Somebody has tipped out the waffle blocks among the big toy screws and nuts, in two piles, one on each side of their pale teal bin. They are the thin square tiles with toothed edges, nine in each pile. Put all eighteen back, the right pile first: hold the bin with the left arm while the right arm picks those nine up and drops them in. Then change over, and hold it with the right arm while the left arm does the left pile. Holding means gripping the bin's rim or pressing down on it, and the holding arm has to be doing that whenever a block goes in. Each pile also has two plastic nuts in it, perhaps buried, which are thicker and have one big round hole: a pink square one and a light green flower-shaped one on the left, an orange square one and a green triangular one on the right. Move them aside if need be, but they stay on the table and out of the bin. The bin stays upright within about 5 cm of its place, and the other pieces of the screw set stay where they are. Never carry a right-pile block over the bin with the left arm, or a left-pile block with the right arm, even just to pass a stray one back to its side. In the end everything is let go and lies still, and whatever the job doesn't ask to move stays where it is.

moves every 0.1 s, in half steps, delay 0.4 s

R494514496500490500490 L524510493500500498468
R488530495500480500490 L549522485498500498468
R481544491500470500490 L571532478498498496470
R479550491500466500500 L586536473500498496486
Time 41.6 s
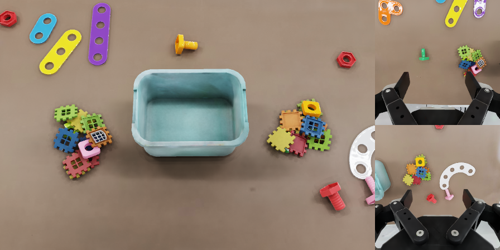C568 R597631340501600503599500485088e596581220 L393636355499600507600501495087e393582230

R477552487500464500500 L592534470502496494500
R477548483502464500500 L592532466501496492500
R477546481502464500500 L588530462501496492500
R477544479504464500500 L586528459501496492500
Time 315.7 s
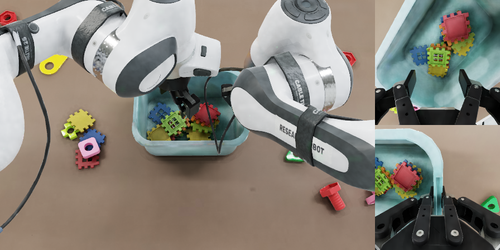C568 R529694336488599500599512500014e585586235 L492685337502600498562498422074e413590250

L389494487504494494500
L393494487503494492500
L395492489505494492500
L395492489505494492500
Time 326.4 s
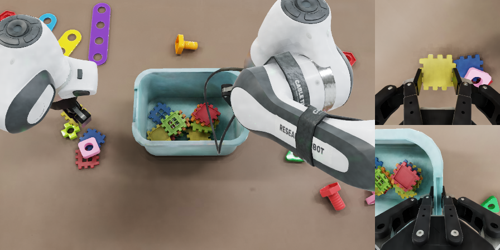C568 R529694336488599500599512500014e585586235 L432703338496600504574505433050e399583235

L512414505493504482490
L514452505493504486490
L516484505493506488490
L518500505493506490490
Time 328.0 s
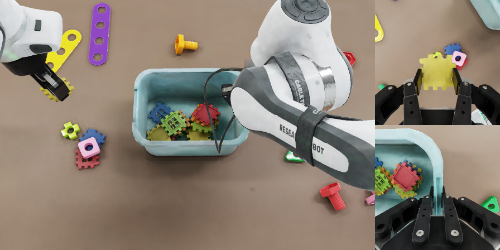C568 R529694336488599500599512500014e585586235 L431675338509600500573493432050e396581225

hold
hold
hold
hold
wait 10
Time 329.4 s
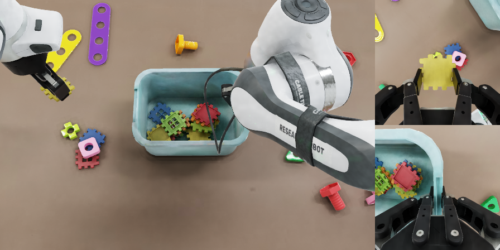C568 R529694336488599500599512500014e585586235 L431674338509600500573493432050e397581225

hold
hold
hold
hold
L528502500498492502490
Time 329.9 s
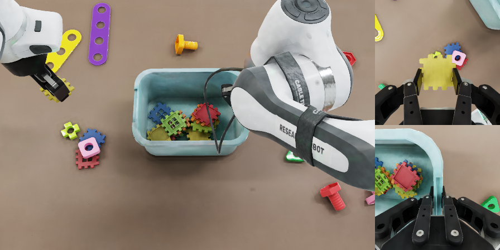C568 R529694336488599500599512500014e585586235 L431674338509600500573493432050e397581224

L556504500498484504490
L580506499498478504490
L594508502498478504490
L599510510498476504490
L597512518498476506490
L598514526498476506490
L598518530498476506490
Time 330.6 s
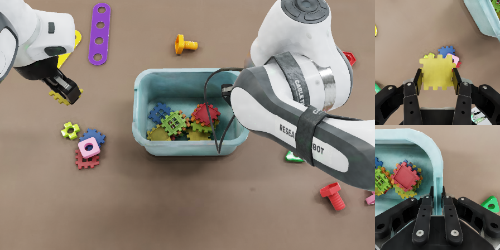C568 R529694336488599500599512500014e585586235 L438674336508600500579493439050e398581224

L596518530501478508490
L594518532501478510490
L594518530501478510490
L596518530501478510490
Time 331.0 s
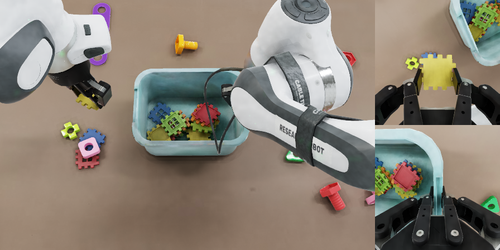C568 R529694336488599500599512500014e585586235 L452674333508600499587493451050e400582226

L596518530501478510490
L596518528501476510490
L596518528501476510490
L596520526501476510490
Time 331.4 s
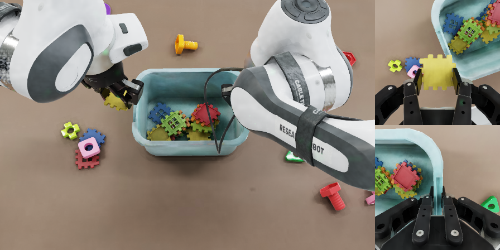C568 R529694336488599500599512500014e585586235 L465676333506600499593494463050e403583232

L592530524501478510490
L588542525499480510490
L570564526499488510490
L556582527501494510490
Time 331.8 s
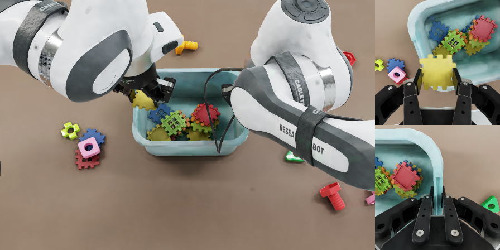C568 R529694336488599500599512500014e585586235 L479677333505600500597495476050e407585238

L536596528501500508490
L524604529502502506490
L516586529504502504490
L510568525506502504490
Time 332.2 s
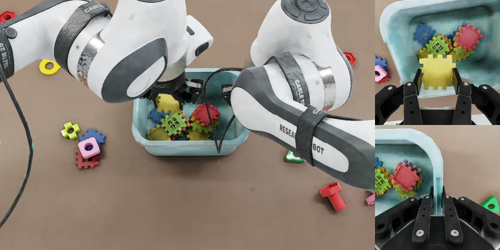C568 R529694336488599500599512500014e585586235 L491681332503600499599497486050e411588245

L505544522506502506519
L503528520506502506519
L503490520506502506519
L503460520506502506510
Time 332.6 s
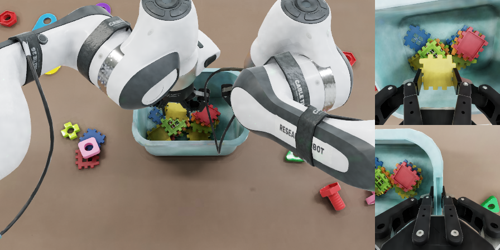C568 R529694336488599500599512500014e585586235 L494693333502600497599497487050e414591251

L497434516506500506500
L491418511506498506500
L470420502504490502495
L452430495502484500495
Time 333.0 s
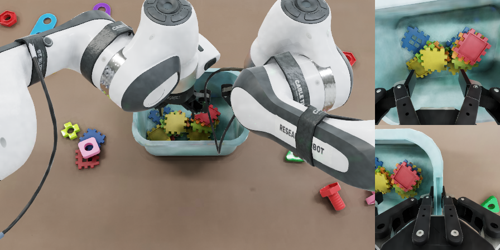C568 R529694336488599500599512500014e585586235 L494695334502600497599497487069e414591252

L431454488500478498495
L417476483498476496500
L406494476498474494500
L404504472498474494500
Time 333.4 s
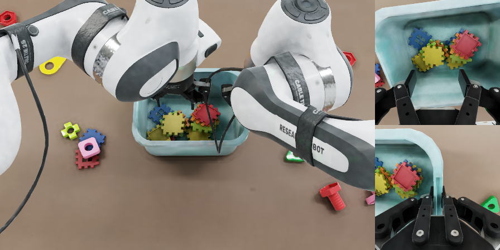C568 R529694336488599500599512500014e585586235 L493683334502600500599498490067e412589248

L406506474500474494500
L408504474502474494500
L412502475501474492500
L412500475501476492500
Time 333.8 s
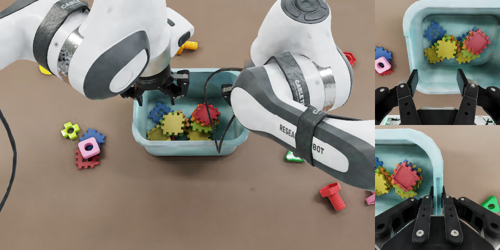C568 R529694336488599500599512500014e585586235 L482678332504600498600496502064e408585240

L412500475501476492500
L412500475501476492500
L414500477501476492500
L414500477501476492500
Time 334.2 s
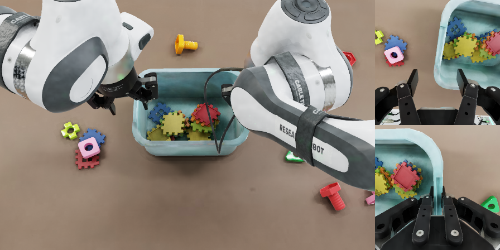C568 R529694336488599500599512500014e585586235 L468678329508600498599493515064e403582230

L441500484502484494500
L447498485502486494500
L453498489502486494500
L453500491502486494500
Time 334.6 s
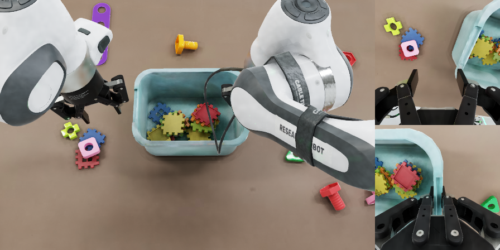C568 R529694336488599500599512500014e585586235 L455677325511599498595490528064e398581221

L466500496502490496500
L470498496502492496500
L476498498502494496500
L478498497502494496500
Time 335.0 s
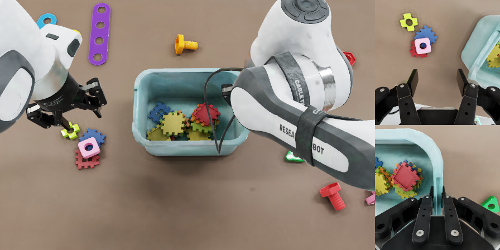C568 R529694336488599500599512500014e585586235 L446677322514599498592488537064e396581214

L478498497502494496500
L480498497502494496500
L480496499502496498500
L480496499502496498500
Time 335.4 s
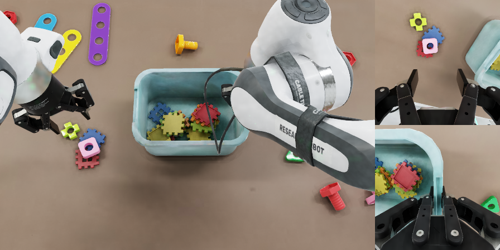C568 R529694336488599500599512500014e585586235 L441677321515599498590487541064e395581211

L482496499
L488496499
L494498500
L496498502
